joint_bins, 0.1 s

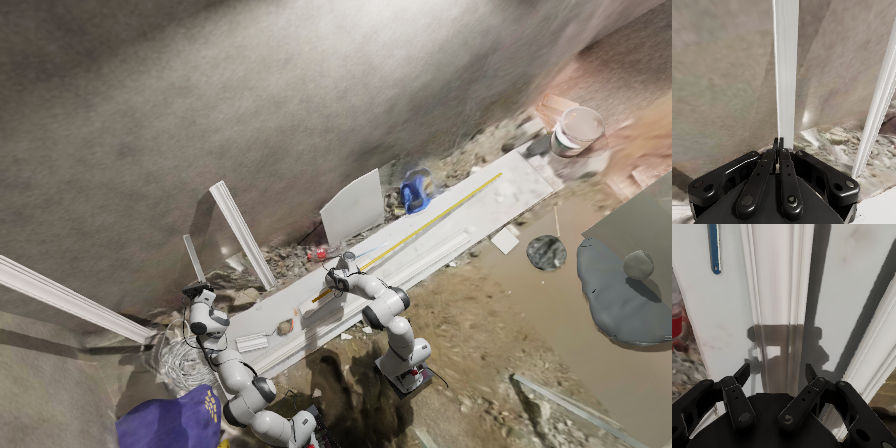R joints -7 25 7 -126 25 146 62, 543 -268 44, -3 28 -96, -100 -9 1, 88. L joints 15 25 -16 -94 -27 167 49, 845 336 389, 77 -17 -62, -31 -94 -13, 4. Camera 0 -1 2371, 34 -19 -92, -55 -84 -3

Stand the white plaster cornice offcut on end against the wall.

128 128 128 128 128 128 128 254 123 134 135 136 128 131 117 1
